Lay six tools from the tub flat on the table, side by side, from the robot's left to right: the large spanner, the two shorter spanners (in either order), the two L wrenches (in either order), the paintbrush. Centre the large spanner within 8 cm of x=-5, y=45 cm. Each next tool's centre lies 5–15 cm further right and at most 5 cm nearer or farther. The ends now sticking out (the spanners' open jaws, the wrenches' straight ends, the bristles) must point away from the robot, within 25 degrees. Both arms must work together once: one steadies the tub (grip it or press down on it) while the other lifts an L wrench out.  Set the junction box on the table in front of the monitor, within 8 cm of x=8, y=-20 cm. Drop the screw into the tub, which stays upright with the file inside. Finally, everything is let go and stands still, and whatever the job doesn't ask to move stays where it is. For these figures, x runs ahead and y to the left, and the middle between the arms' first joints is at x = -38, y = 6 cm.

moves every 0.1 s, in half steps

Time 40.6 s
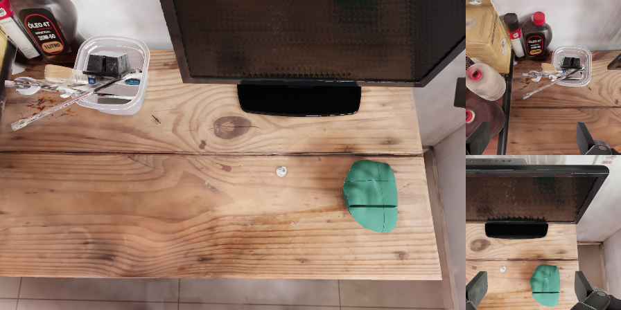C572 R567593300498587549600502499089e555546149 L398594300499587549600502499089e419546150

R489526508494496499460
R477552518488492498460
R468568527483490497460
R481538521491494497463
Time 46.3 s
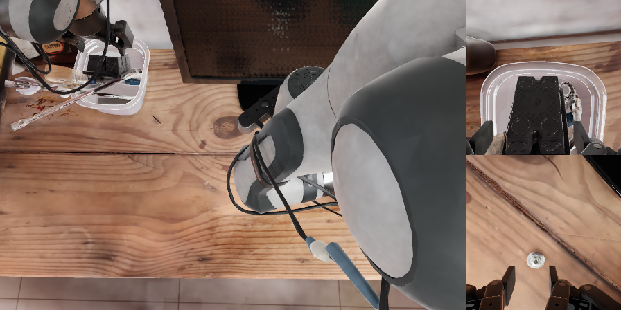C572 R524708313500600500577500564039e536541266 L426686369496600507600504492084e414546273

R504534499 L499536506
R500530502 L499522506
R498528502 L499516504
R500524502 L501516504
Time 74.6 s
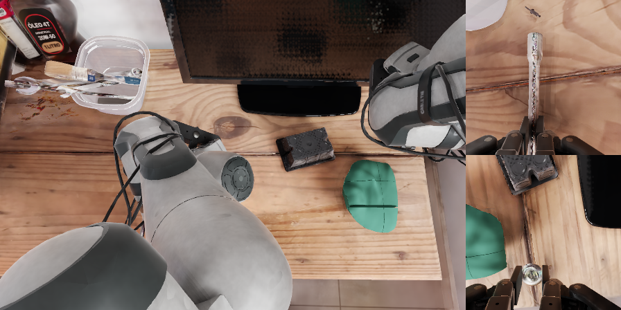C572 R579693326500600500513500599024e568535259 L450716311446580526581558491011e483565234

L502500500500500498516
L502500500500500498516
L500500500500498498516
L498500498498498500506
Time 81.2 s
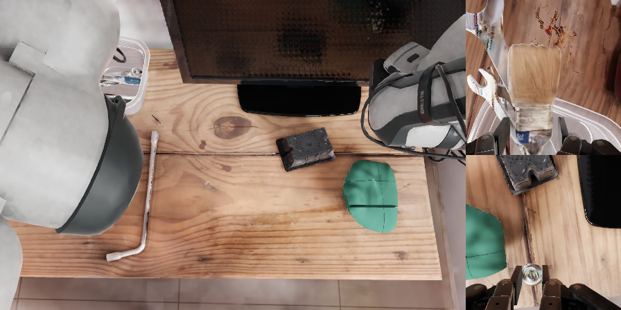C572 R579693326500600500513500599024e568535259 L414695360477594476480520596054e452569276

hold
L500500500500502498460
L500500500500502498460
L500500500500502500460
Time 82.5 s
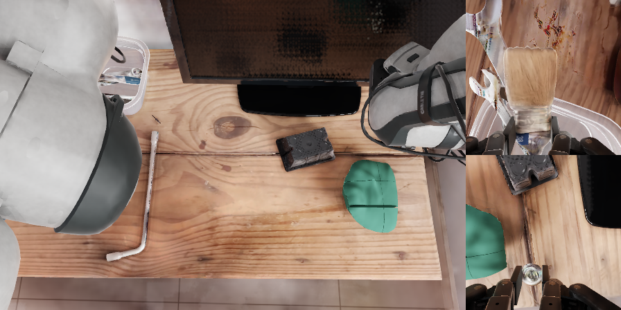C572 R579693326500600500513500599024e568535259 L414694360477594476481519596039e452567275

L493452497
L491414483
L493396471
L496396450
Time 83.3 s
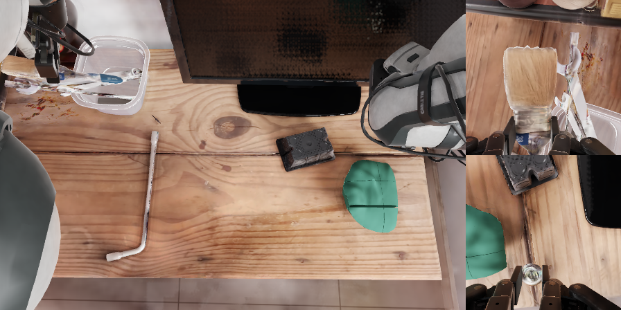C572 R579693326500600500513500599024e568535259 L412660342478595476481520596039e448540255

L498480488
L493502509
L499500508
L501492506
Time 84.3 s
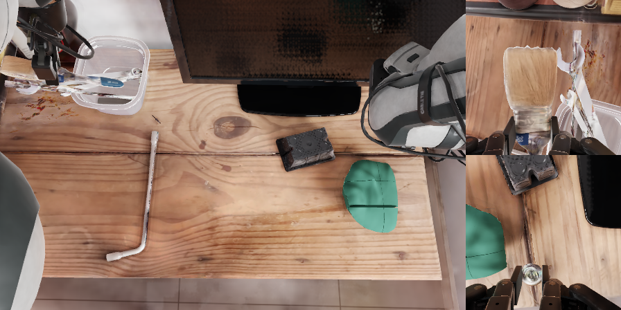C572 R579693326500600500513500599024e568535259 L415661340478595477489521597039e448538252

L537520476501520492490
L529516477501518494490
L537518476498528490490
L537516480501520492490
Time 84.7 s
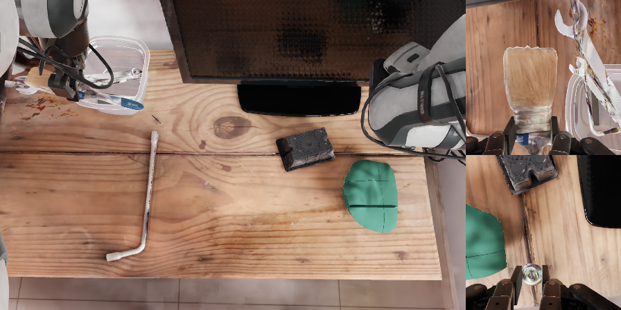C572 R579693326500600500513500599024e568535259 L423664335481596479506522597039e446535249

L533520478501520494490
L539520476498528490490
L535516478499518492490
L531518481501518492490
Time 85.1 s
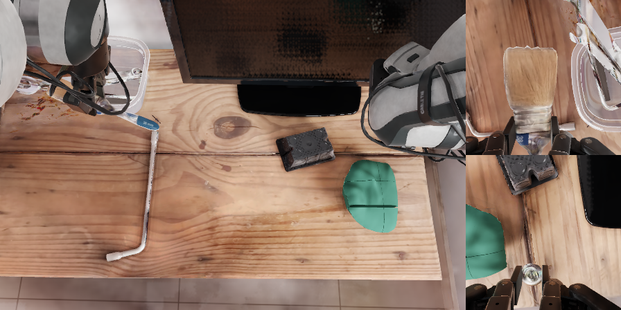C572 R579693326500600500513500599024e568535259 L431669330483597482524522594039e445533246

L541520475498530488490
L537518478501520492490
L533520480501518492490
L541522477498528488490
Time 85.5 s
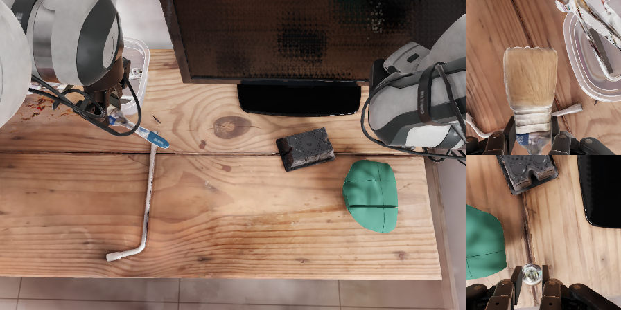C572 R579693326500600500513500599024e568535259 L439673325487598483543521588039e444531244

L537518478499518492490
L535520480501518492490
L541522479498528488490
L535520480498518490490
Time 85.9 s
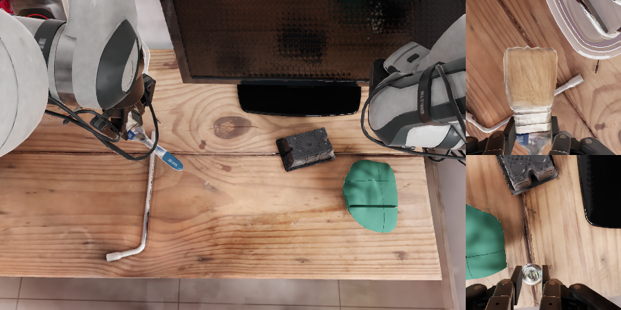C572 R579693326500600500513500599024e568535259 L448677320490598483558519579039e444531244

L534524482501518492490
L542526481500528488490
L537524480501518492490
L534526482499518492490
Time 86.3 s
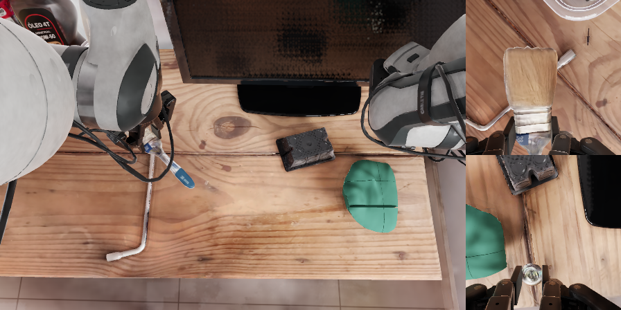C572 R579693326500600500513500599024e568535259 L455682316494599484570516570039e445532244

L540528483498528488490
L536526486499518492490
L534530486501518492490
L542532483498528488490
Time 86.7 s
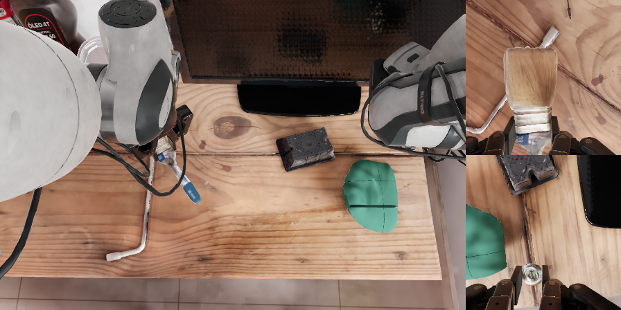C572 R579693326500600500513500599024e568535259 L463688312498599483583511554039e448534246

L536526486498520490490
L534530486501518494490
L544532485500526490490
L536530486498520490490
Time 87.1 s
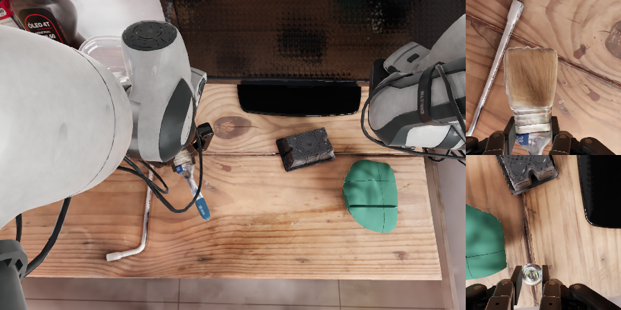C572 R579693326500600500513500599024e568535259 L471693309501598483591507540039e450537248

L533534489499520492490
L540534487498526488490
L540530485498518490490
L537536488501520492490
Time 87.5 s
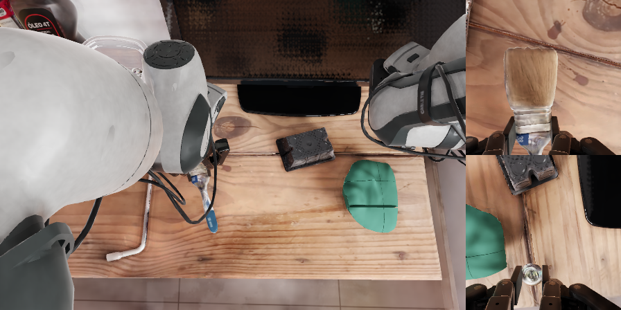C572 R579693326500600500513500599024e568535259 L479701305504598480597501523039e453542253

L540534487500528488490
L539528488498518490490
L533530491499516492490
L533524491499520492490
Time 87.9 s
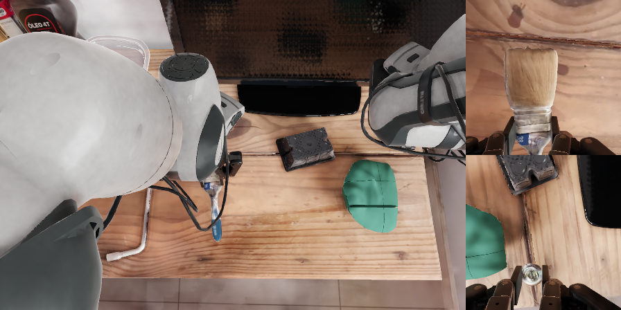C572 R579693326500600500513500599024e568535259 L485706302507597479599495509039e455545256

L536528486499518492490
L519522495501512496490
L506518501
L501518504
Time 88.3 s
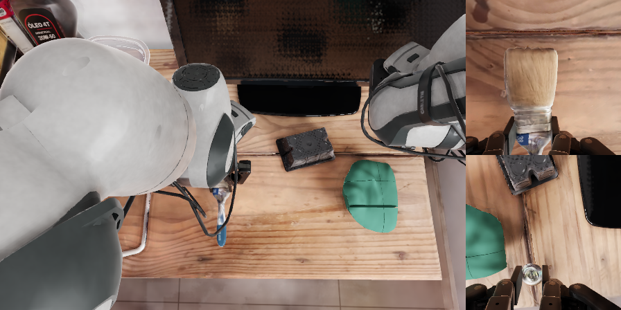C572 R579693326500600500513500599024e568535259 L490712300508597477600492500039e457549258

L500522502
L502520502
L502514502
L503510504
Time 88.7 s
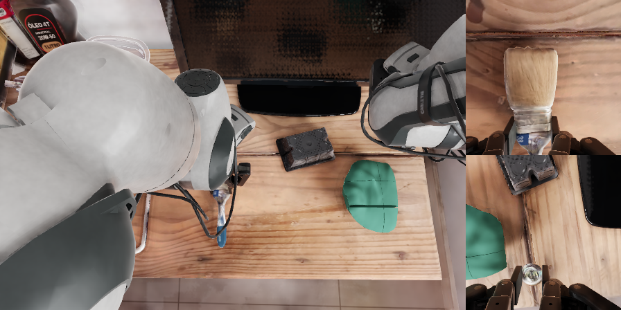C572 R579693326500600500513500599024e568535259 L490715300508597477600492500039e458552260

L503512504
L502512502
L502512502
L500506502
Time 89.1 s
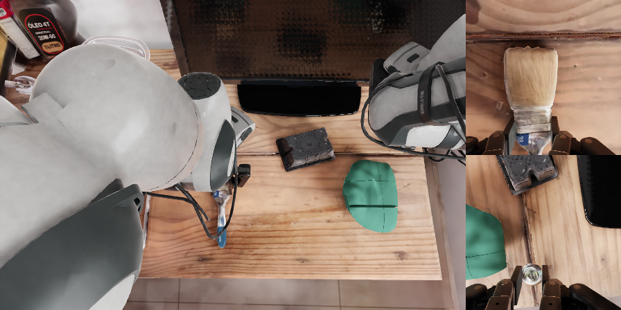C572 R579693326500600500513500599024e568535259 L490718300508597478600492500039e459554261

hold
L500500502500500498516
L502500500500500498516
L502500500500500500516
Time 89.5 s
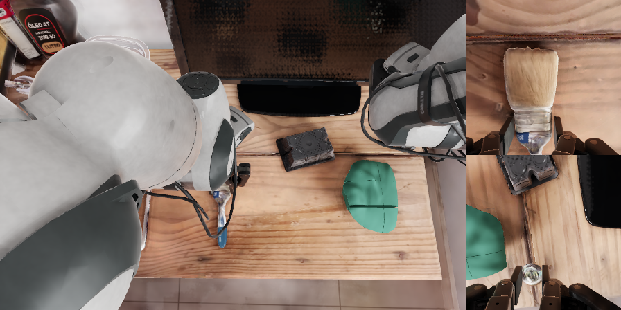C572 R579693326500600500513500599024e568535259 L490718300508597477600491500050e458554262

L500500500500500500509
hold
hold
hold
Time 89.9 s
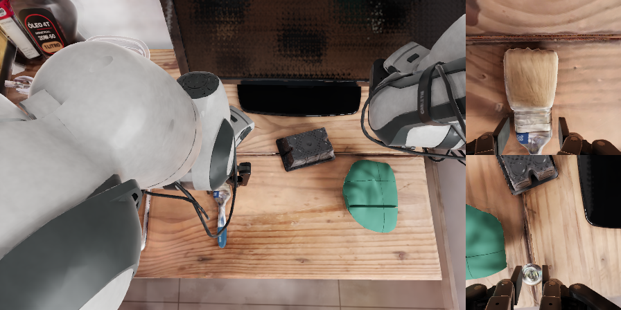C572 R579693326500600500513500599024e568535259 L490718301508597477600491500055e458554262

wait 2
L497456505500498500500
L495412509
L480404515501486504467
L466434518501476508467
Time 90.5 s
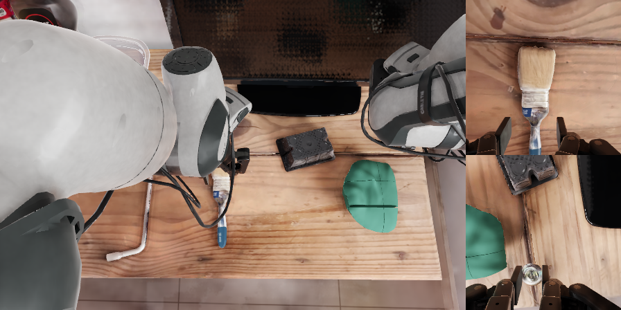C572 R579693326500600500513500599024e568535259 L488703304509597479599492507046e453543255

L455472523504470512471
L457472525504466512481
L456466527504466512491
L456468525502466512500
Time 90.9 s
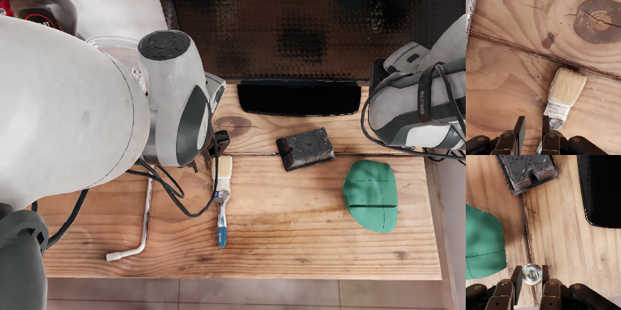C572 R579693326500600500513500599024e568535259 L480697309506598483596499529022e450540253

L456470527502466512500
L458470527504466510500
L456468525504466510500
L456468525502466512500
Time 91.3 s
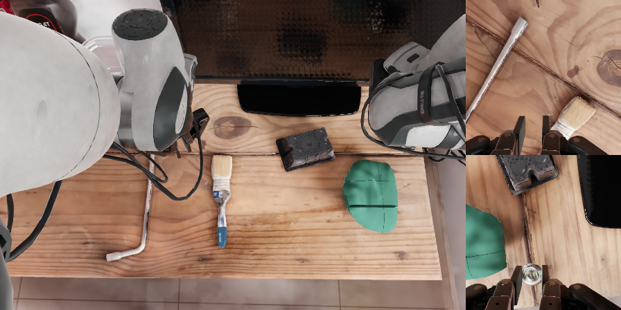C572 R579693326500600500513500599024e568535259 L469690316503599487583505556022e448536250

L456468525502466512500
L458468527504466512500
L456470525504464510500
L456470525502464510500
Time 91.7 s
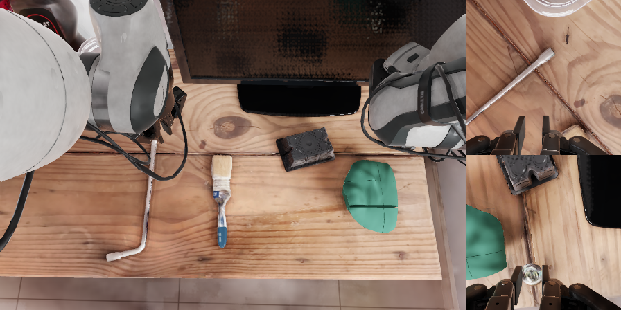C572 R579693326500600500513500599024e568535259 L460684322498599490564509576022e446534248

L456472527502466512500
L458472529502466512500
L460476529504466512500
L458480529504466512500
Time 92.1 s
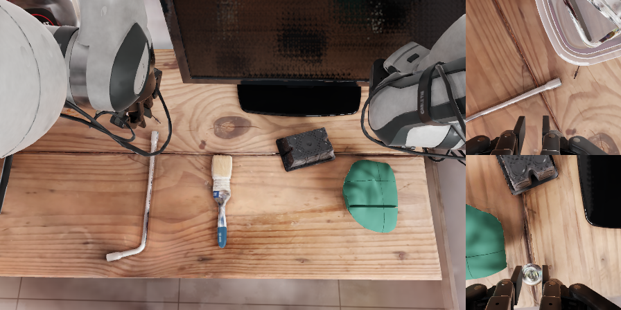C572 R579693326500600500513500599024e568535259 L450679328493599491541511591022e445533247

L456484529502464512500
L458488531502464510500
L459492533502466512500
L461494533502466512500
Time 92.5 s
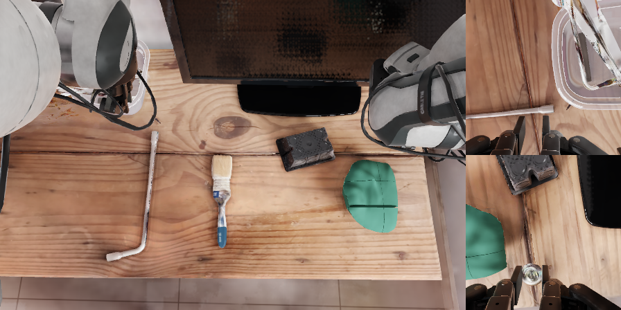C572 R579693326500600500513500599024e568535259 L441677335488599491514511598022e446535249

L461496533502466512500
L459498535504466510500
L459502535504464510500
L461506535502464510500
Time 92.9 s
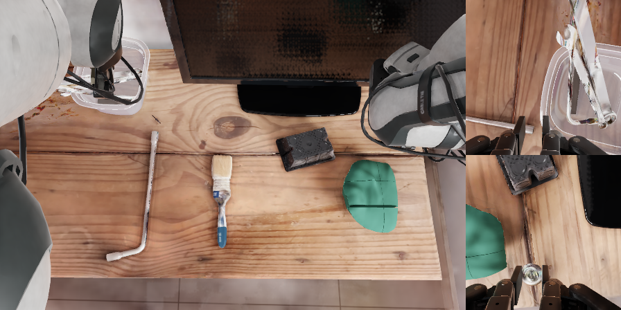C572 R579693326500600500513500599024e568535259 L433676341483598490490509599022e449539253

L463508536502466510500
L463508536504466510500
L479504520501480506500
L483504517501484504500
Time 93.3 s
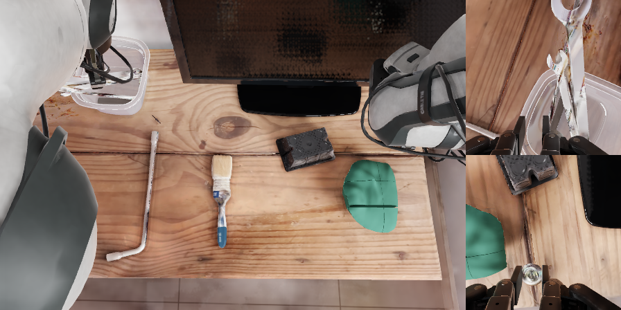C572 R579693326500600500513500599024e568535259 L426678348479597487467505594022e452546258

L481504521503478506500
L472506525501478506500
L488504514499488504500
L495502509500490502500
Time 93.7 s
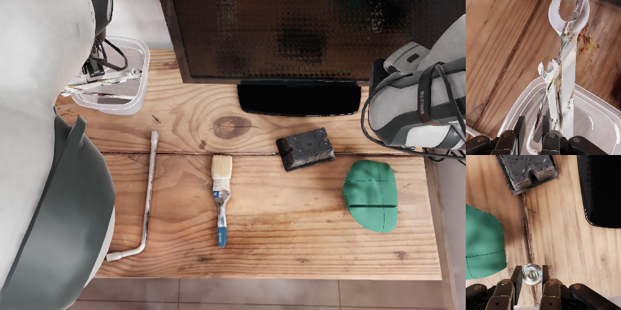C572 R579693326500600500513500599024e568535259 L422679351477596485456503590022e453549261

L491502509501488504500
L485502510500490502500
L490502512500490502500
L491502509500490502500
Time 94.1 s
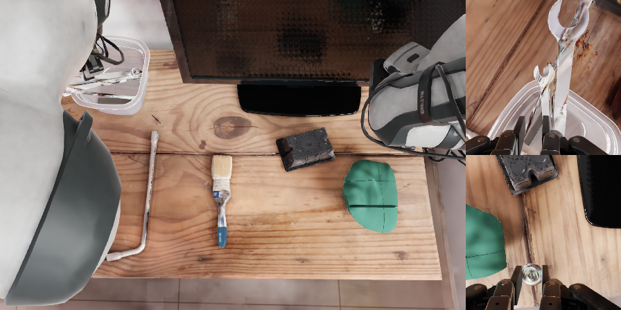C572 R579693326500600500513500599024e568535259 L420679353476596485449501586022e453551263

L489502510500490502500
L492502511500490502500
L495502505
L500500502
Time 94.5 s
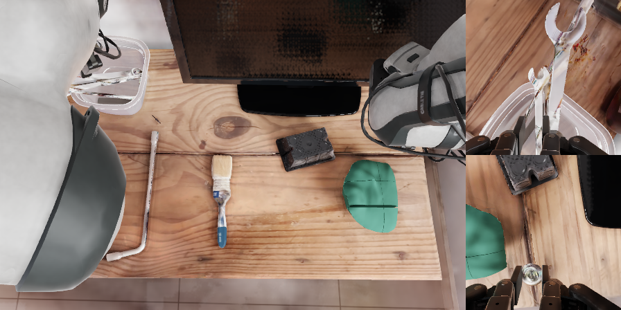C572 R579693326500600500513500599024e568535259 L418680355476596484445500583022e454553265

hold
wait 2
L493528495
L486556490
L483566493
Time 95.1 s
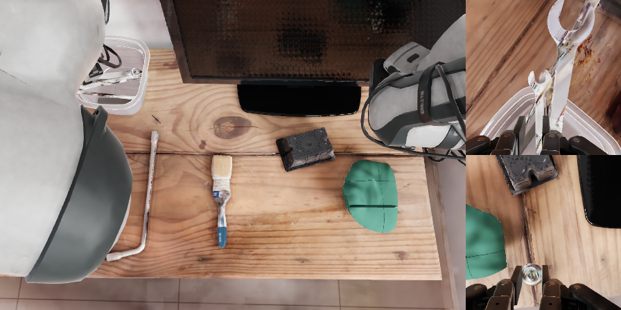C572 R579693326500600500513500599024e568535259 L416687353476595483444500583022e454556267

L489550498
L496524499
L496520499
L496518499
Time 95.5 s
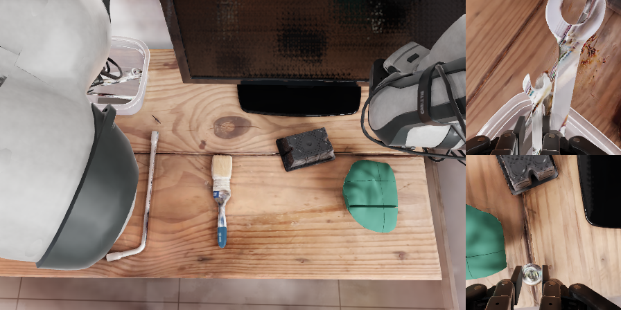C572 R579693326500600500513500599024e568535259 L415693352476596483444501583022e454559269

L498514500
L500506500
L498504502
L498504502502500500478
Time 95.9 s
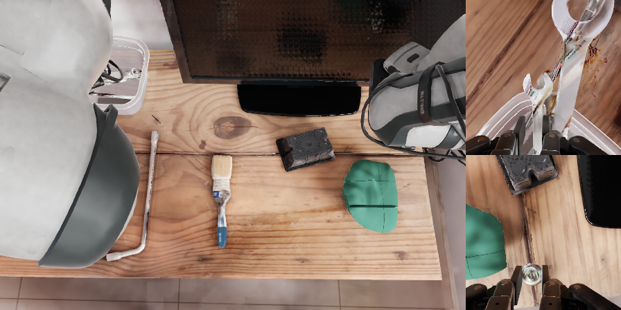C572 R579693326500600500513500599024e568535259 L415694352476596483444501583022e454559269

L498504502502500500478
L498504500500500500482
L500502498500500500489
L500502498500500500490
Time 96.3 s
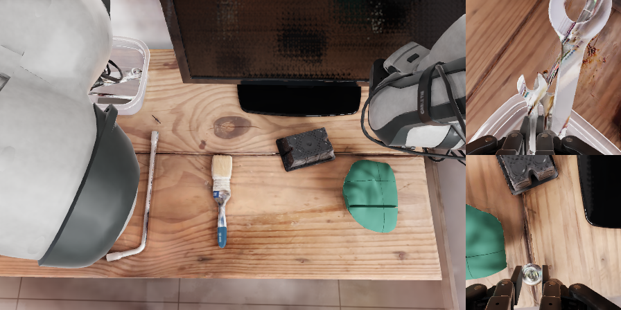C572 R579693326500600500513500599024e568535259 L415694352476596484444500583011e454559269

L500502498500500500490
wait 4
L500480498
L497458496
L493426485
L492408475
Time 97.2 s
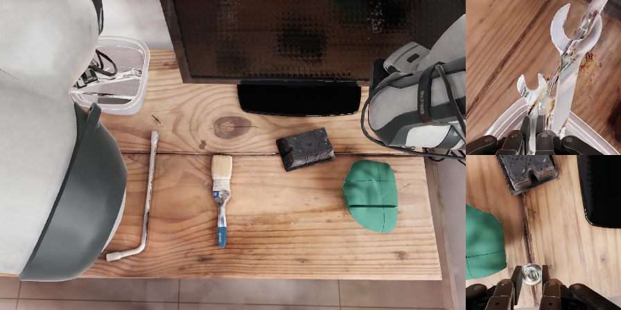C572 R579693326500600500513500599024e568535259 L414685350476596484444500583011e453553265

L494402461
L493402459
L493400457
L489400459
